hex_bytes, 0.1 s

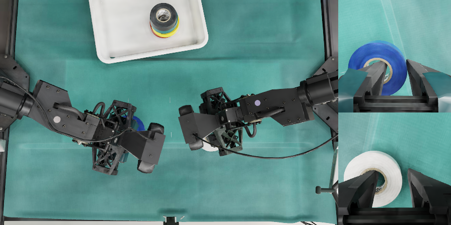R 107 749 69, -25 96 -8, -29 0 96, 39. L -92 704 30, 21 98 -6, -27 0 -96, 25. Camera 769, 1 99 14, 100 -1 0

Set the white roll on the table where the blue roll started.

8018007FC80080080063A80B8007DC800800800D43
